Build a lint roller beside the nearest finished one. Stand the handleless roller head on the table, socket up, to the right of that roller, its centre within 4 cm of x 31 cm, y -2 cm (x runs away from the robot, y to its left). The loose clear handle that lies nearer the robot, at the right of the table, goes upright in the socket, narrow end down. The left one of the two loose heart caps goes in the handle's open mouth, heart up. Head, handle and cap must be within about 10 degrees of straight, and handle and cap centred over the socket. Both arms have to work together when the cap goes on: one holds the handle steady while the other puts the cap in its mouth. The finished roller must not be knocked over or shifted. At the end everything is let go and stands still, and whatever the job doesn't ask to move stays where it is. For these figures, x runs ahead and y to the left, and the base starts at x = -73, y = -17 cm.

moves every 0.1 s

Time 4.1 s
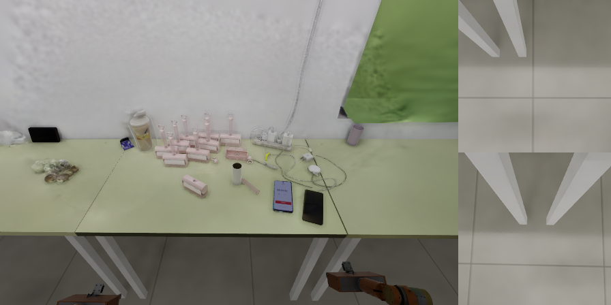C539 R602727343498586551600501502084e611653222 L383733326499586552600502499084e381650207 E500540

R495481486498493499500 L505478500497496499500 B500500501
R493460475496487498500 L509454502495491499500
R493453474495485497500 L510447502494490498500
R492451476495485497500 L511447502494490498500e500504518
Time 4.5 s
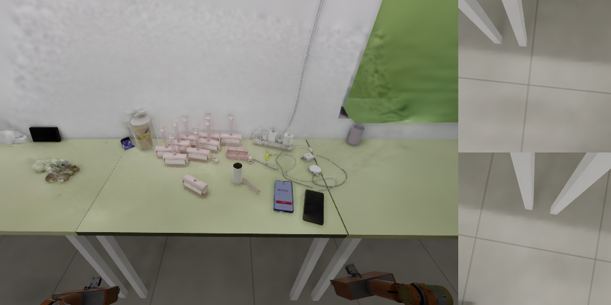C539 R598713333492590544598499520084e618652219 L387716324496590543599500511084e385651210 E500540

R493449484494486497500 L510448502494492499500e493504523
R492447493493487498500 L508447502495494499500
R491445499494487498500 L508446504496494499500
R490443503494487498500 L508445503495494500500
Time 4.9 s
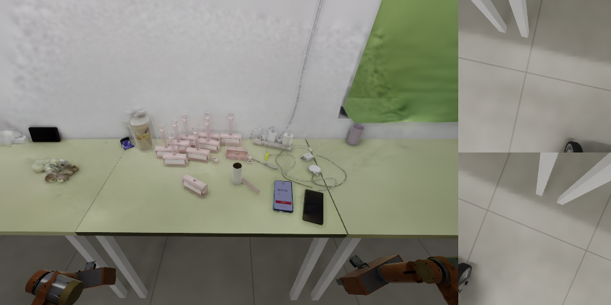C539 R594691328487594531592499540084e625651230 L390693325492594534598500521084e386653222 E500540

R491444505494487498500 L509446504495494499500e500504546
R491444505494487498500 L509446505495494499500e498502552
R490443509496487498494 L509446507496493499486
R490443513498487498494 L510446507497492499486
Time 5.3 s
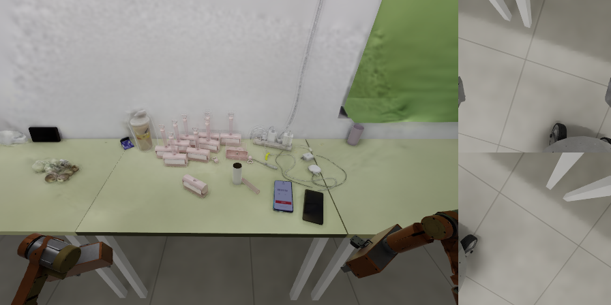C539 R589668330484597520582502558080e627649255 L394671326491596525595501531074e390654243 E500540

R490444514499486498493 L512446511497492498475
R489444514499486498494 L513446512497491498478
R489443515499486498493 L513446513498491498472e520481566
R490443515499486498494 L513446513498492498477e520476565
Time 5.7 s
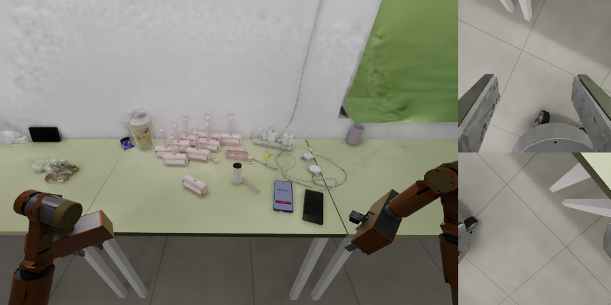C539 R585645335484598513567502574070e624641280 L400649329490598518591501542035e399649267 E500540

R495466510500493499500 L507467509499495499492
R499489505 L502489506
hold
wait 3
L506499505501501500500e501499502
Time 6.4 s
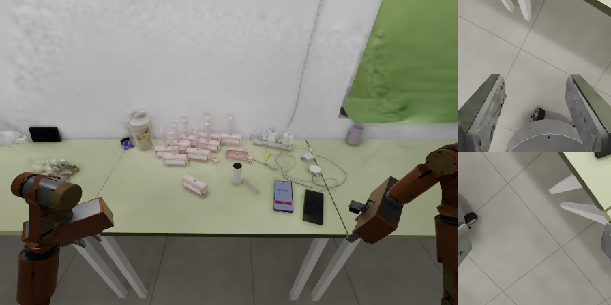C539 R584639336484598512564501577069e622637288 L402644331490598518589501545031e402645277 E500540

L523497516502503500500e505495509
L545494529503506499500e510489519
L566491538504508499500e514483527
L583490541504509499500e519478533
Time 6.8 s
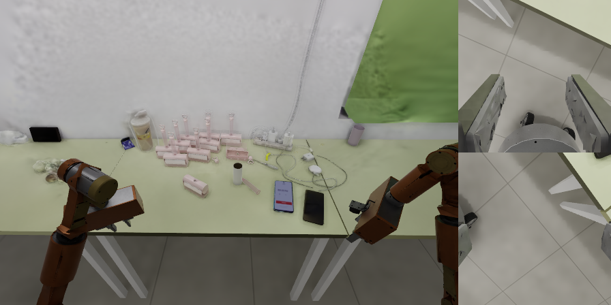C539 R584639336484598512564501577069e622637288 L424641344493597523593498537031e406640285 E500540

L595492537502509499500e522472537
L598495529501507499500e524468538
L596498521501504500500e525464537
L588503514500501501500e525462534
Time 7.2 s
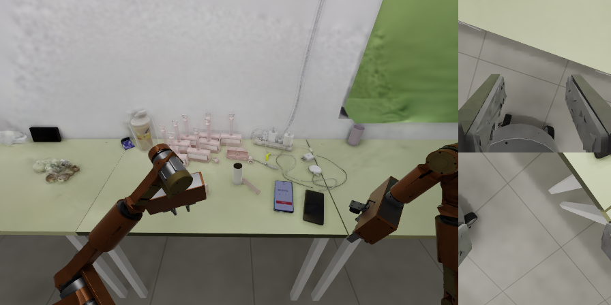C539 R584639336484598512564501577069e622637288 L465641355496597524595496530031e416626300 E500540

L574506510500498502500e525460531
L559509507500494503500e523462526
L544509507500492503500e521464522
L530508507500492502500e516470516
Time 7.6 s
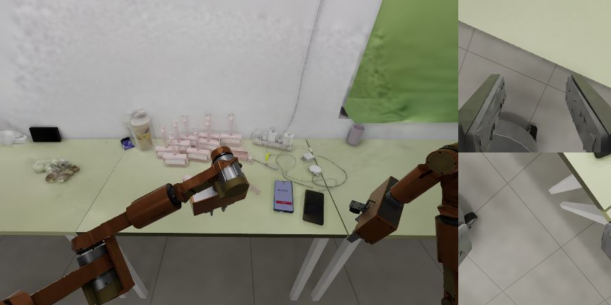C539 R584639336484598512564501577069e622637288 L489645358490597523592500540031e425612310 E500540

L519505506500493502500e512477511
L510502504500495501500e508486506
L503501503e502495502
hold
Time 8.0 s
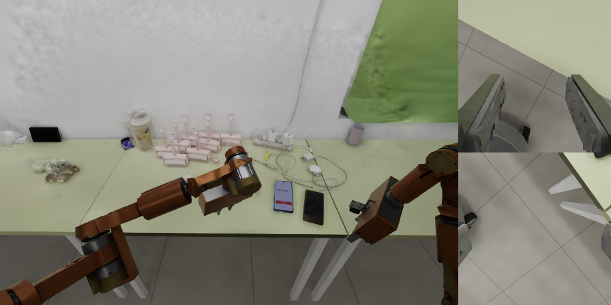C539 R584639336484598512564501577069e622637288 L493646360487597522589501545031e428606313 E500540

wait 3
B505500500
B510501500
B515501500
B518501500
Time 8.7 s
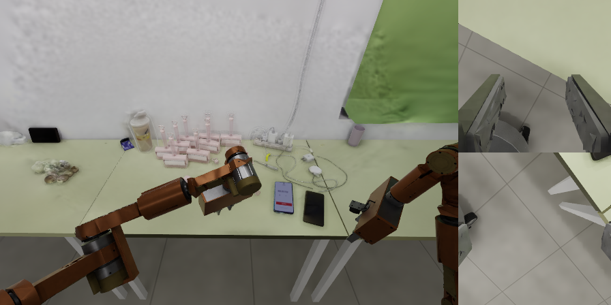C539 R586638334484598512564501577069e624636285 L495645357487597522589501545031e430605311 E500540

B519502500
B519502500
B519503500
B519503500
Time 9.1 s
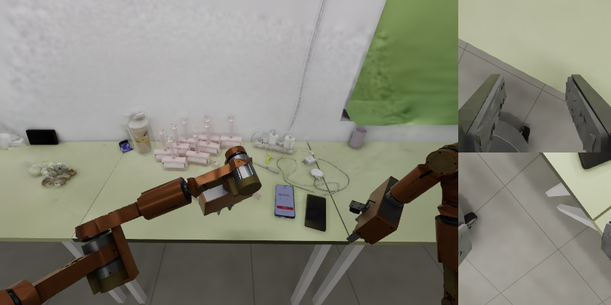C538 R583636332484598512566501575069e621633282 L493643357488597523590501543031e427602311 E500540

B519503500
B519502500
B519502500
B519502500
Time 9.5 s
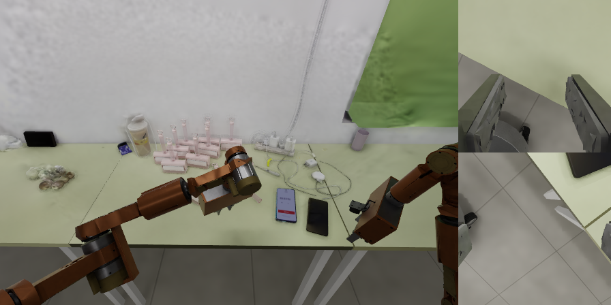C538 R585637338484598512565501576069e623635289 L494644362488597522589501545031e430604316 E500540

B519503500
B519503500
B519503500
B519503500
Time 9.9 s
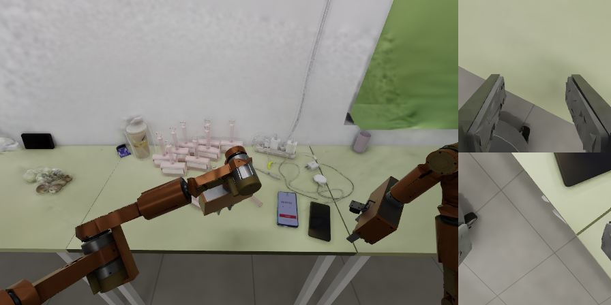C538 R587635337484598512565501576069e625632288 L496642361488597522590501544031e431601315 E500540

B519503500
B519503500
B519503500
B519502500
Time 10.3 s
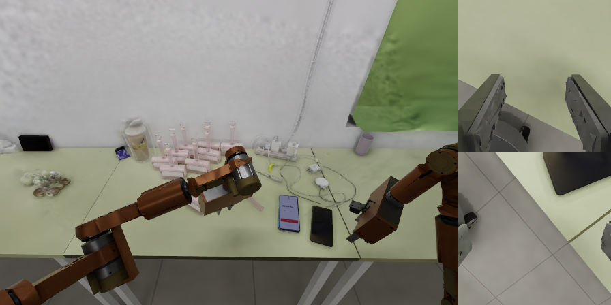C539 R585637337484598512565501576069e623635288 L494644360488597522589501545031e430604314 E500540

B519502500
B519502500
B519503500
B519503500
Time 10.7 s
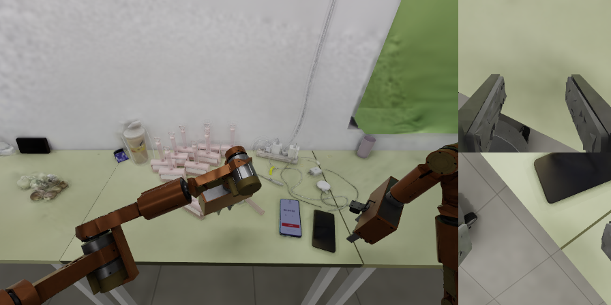C538 R585638334484598512565501576069e622636285 L494645358488597523590501544031e429605313 E500540

B519503500
B520503500
B520503500
B520503500
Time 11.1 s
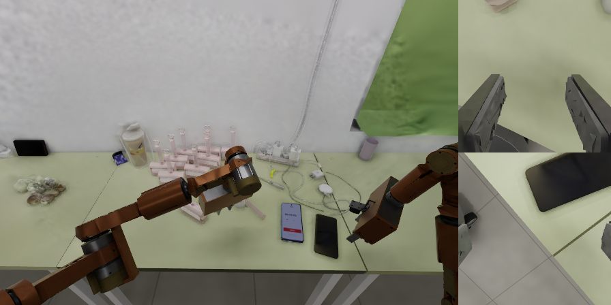C539 R585639336484598512564501577069e623637287 L494646359487597522589501545031e430606313 E500540

B519503500
B519502500
B519502500
B519502500
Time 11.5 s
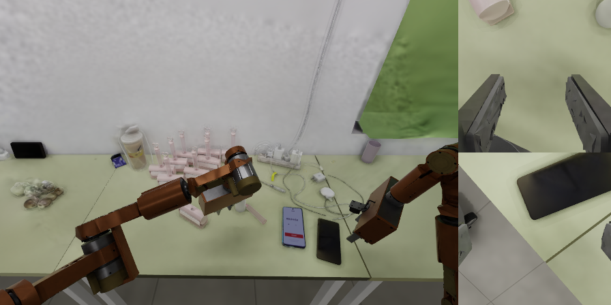C538 R585638336484598512565501576069e624636287 L494645360488597522589501545031e430605314 E500540

B519503500
B519503500
B519503500
B519503500
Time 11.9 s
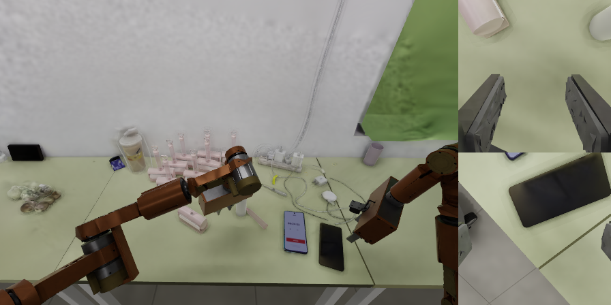C538 R587638335484598512564501577069e625635286 L496644358487597522589501545031e432604312 E500540

B519503500
B519503500
B519502500
B519502500
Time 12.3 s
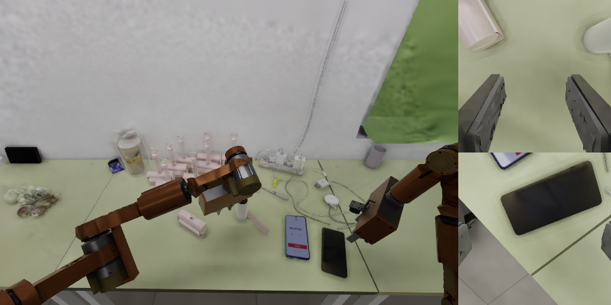C539 R585640334484598512565501576069e623638285 L494647358488597522590501544031e429607312 E500540

B519502500
B519503500
B519503500
B519503500
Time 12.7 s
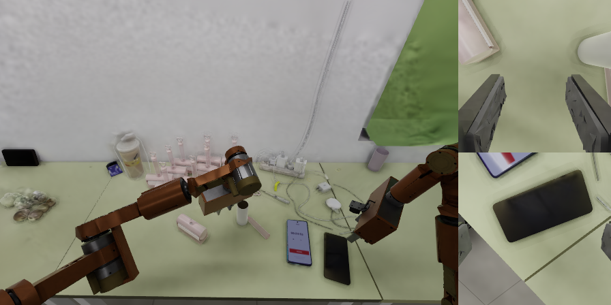C539 R586638335484598512565501576069e624636286 L495645359488597522590501545031e430605313 E500540

B519503500
B519503500
B519503500
B519502500
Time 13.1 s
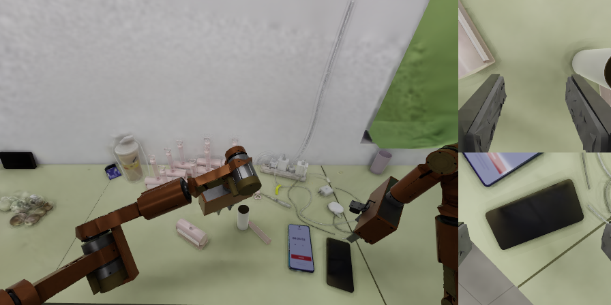C539 R586640335484598512565501576069e625637286 L495647359488597522589501545031e431606312 E500540

B519502500
B519502500
B519503500
B520503500
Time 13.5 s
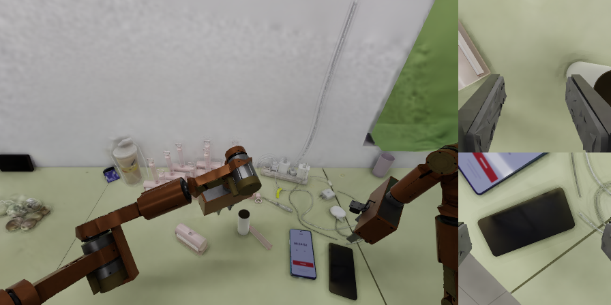C539 R589638336484598512563501577069e628636288 L498645358487597522589501546031e434605311 E500540

B520503500
B520503500
B519503500
B519503500
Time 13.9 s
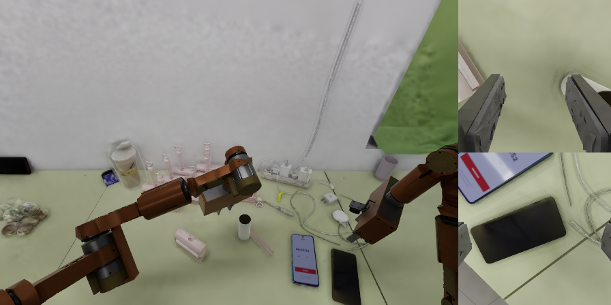C538 R586640333484598512565501576069e624638284 L495647357488597522590501544031e431607311 E500540

B519502500
B519502500
B519502500
B519503500
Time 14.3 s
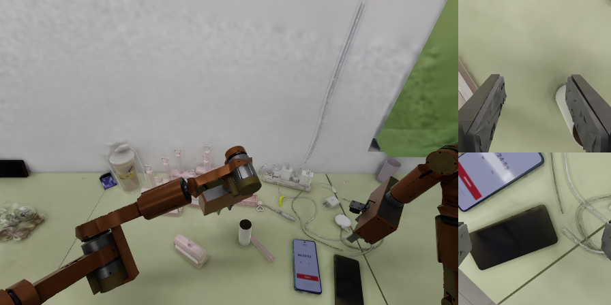C538 R587637333484598512566501575069e624635284 L496644358488597523590501544031e431604313 E500540

B519503500
B519503500
B519503500
B519503500
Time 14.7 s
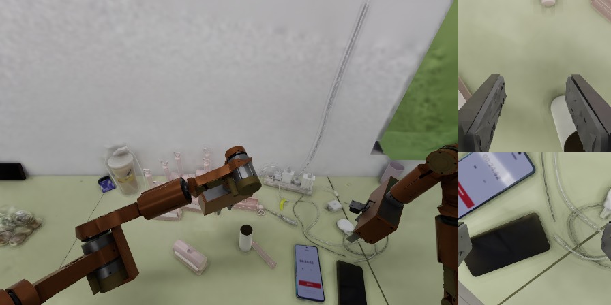C539 R585638333484598512565501576069e623636284 L494645357488597522590501544031e429605311 E500540

B519503500
B514502500
B509502500
B505501500
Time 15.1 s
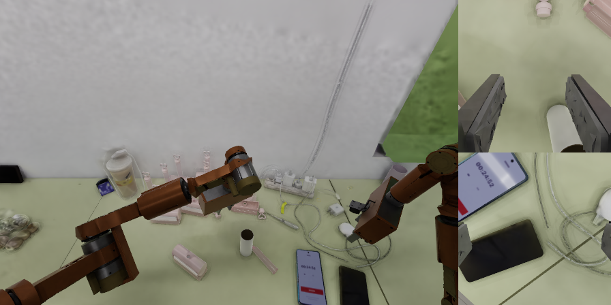C539 R585641337484598512563501577069e624638289 L493648359487597522589501546031e430607312 E500540

hold
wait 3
B506501500
B511501500
B516501500
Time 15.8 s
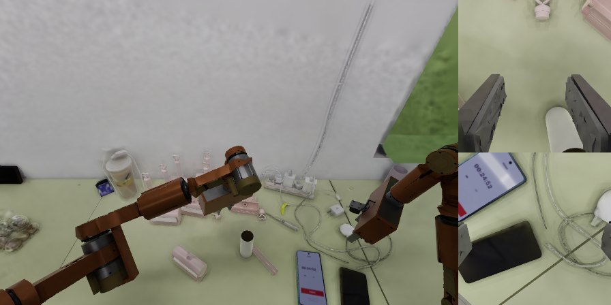C539 R584635336484598512565501576069e622632287 L493642360488597522590501544031e429602314 E500540

B518501500
B519501500
B519501500
B519501500
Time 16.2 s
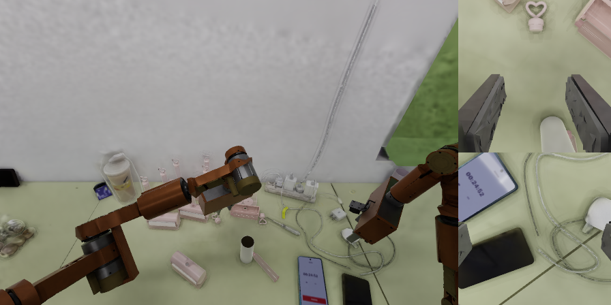C538 R587637336484598512564501577069e626635288 L496644359487597522589501545031e432604313 E500540

B520501500
B520501500
B515501500
B509501500
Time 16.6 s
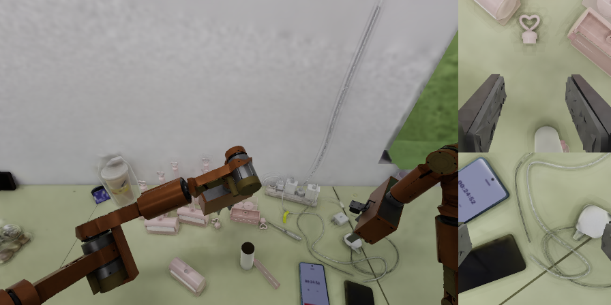C538 R587638335484598512564501577069e626635286 L496645358487597522589501545031e432604311 E500540

hold
hold
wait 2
L501503499499501501500e500499501
L504510498497503502500e502494503
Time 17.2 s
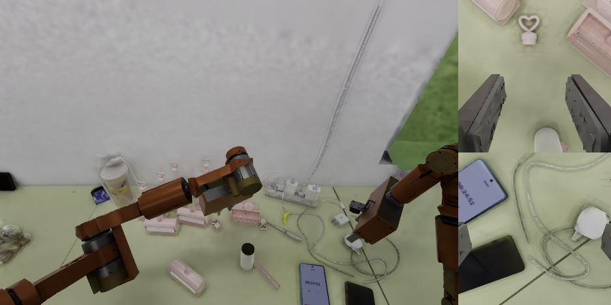C538 R587638335484598512564501577069e626635286 L497646357487597521590503544031e432603312 E500540

L506520497495505504500e504489505
L504527497493505505500e506485507
L500530498491504506500e508481508
L496530502491502506500e509478508
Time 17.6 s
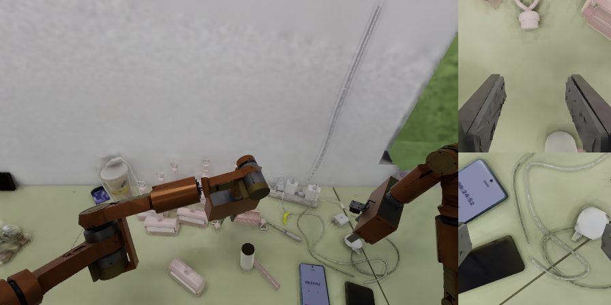C538 R587638335484598512564501577069e626635286 L498658356480597511592514537031e435597314 E500540

L492527508492499504500e509477507
L490522514493496502500e508478507
L488516519496494501500e508480505
L488510520498494500500e506483504
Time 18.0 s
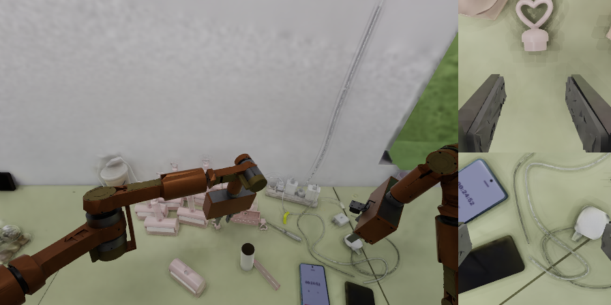C538 R587638335484598512564501577069e626635286 L493667362477597501589520541031e439588317 E500540

L491505517499495499500e505487503
L495501512e503492502
L498500505e502497500
hold
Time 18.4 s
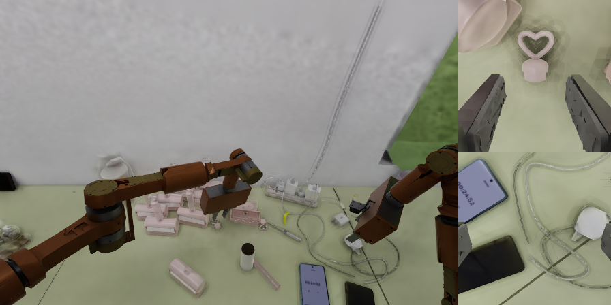C538 R587638335484598512564501577069e626635286 L491667367478598500587520544031e439585318 E500540

hold
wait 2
L499506500
L497512500
L497514500
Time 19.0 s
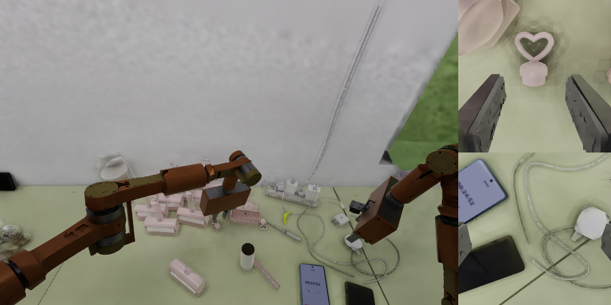C538 R587638335484598512564501577069e626635286 L491670367478598500587519544031e440586317 E500540

L497514501
L497511501
L497511500
L497513500
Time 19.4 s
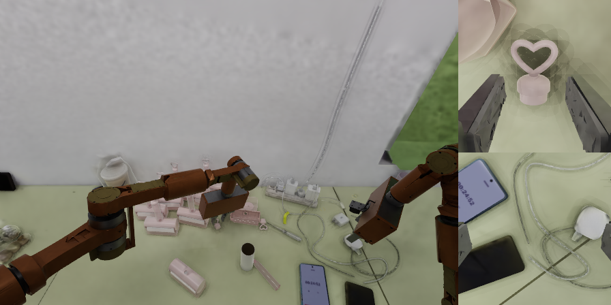C538 R587638335484598512564501577069e626635286 L489675368478598500587519545031e440588316 E500540

L497513499
L498512499
L498511500
L499507500
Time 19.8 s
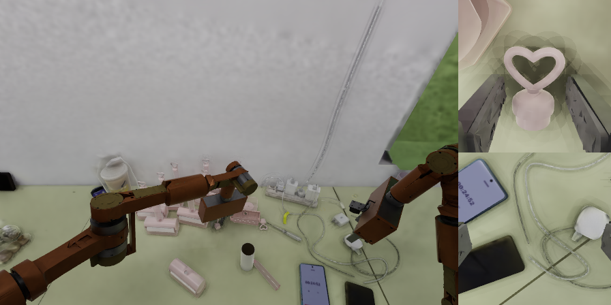C538 R587638335484598512564501577069e626635286 L488680367478598500587519545031e441590314 E500540

L499504499
L500502500500500501495e501496502
L500501500500500501495e502495502
L500500500500500500495e497500502
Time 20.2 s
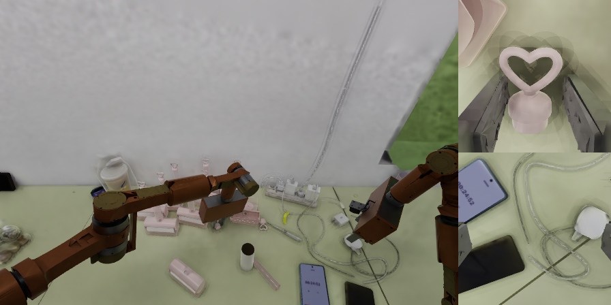C538 R587638335484598512564501577069e626635286 L489680368478597500587520544026e443589314 E500540

L500500500500500500495
L500501500500500500495
L500501499500500500495
L500500499500500500495
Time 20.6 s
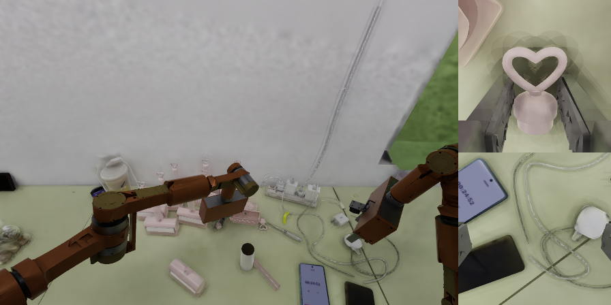C538 R587638335484598512564501577069e626635286 L489680368478598501588519544021e442590314 E500540

L499500500500500500495
L499500500500500500495
L500500500500500500495
L500501500500500500495
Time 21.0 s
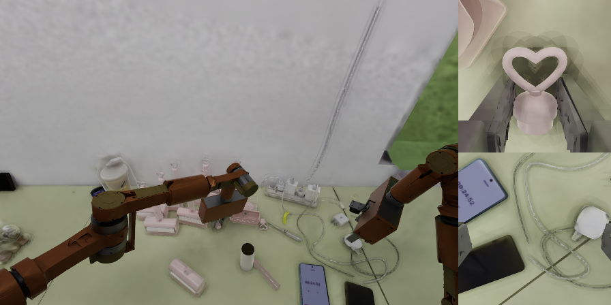C538 R587638335484598512564501577069e626635286 L489680368478597501588520544020e441589315 E500540

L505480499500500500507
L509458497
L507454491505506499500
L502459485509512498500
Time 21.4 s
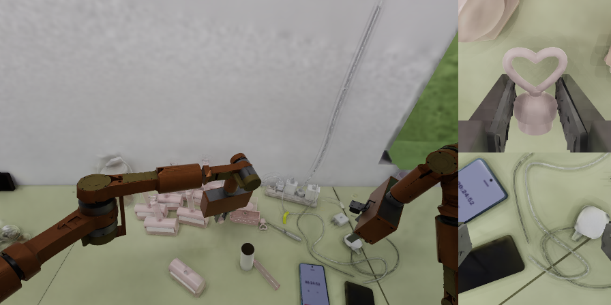C538 R587638335484598512564501577069e626635286 L492665364479598506590517540019e433583321 E500540

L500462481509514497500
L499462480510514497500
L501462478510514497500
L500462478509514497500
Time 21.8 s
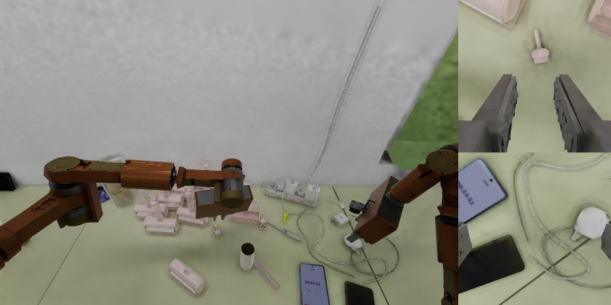C538 R587638335484598512564501577069e626635286 L492650354486596523597509522018e419577327 E500540

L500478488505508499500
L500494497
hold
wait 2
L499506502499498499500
